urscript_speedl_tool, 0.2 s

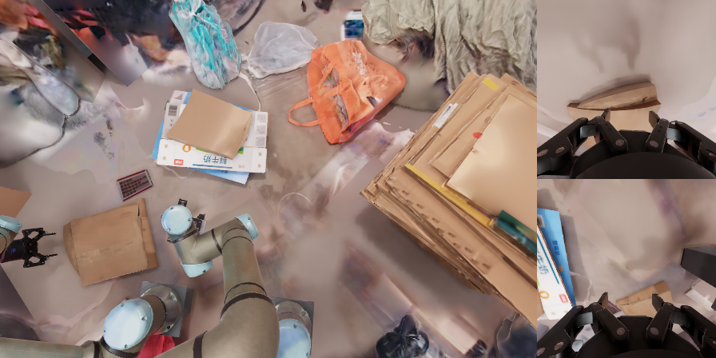R -389 1021 100, -35 93 8, -22 0 -98, 87. L -931 1137 21, 40 90 17, -12 -14 98, 78. Camera 1255, -6 97 24, 100 6 0

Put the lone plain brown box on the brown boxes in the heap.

speedl(in_tool([-0.131, 0.051, 0.239, -0.20, 0.06, -0.59]), a=5) # right
rq_move(1) # right
speedl(in_tool([0.064, -0.090, 0.010, 0.03, 0.20, -0.58]), a=5) # left
rq_move(12) # left
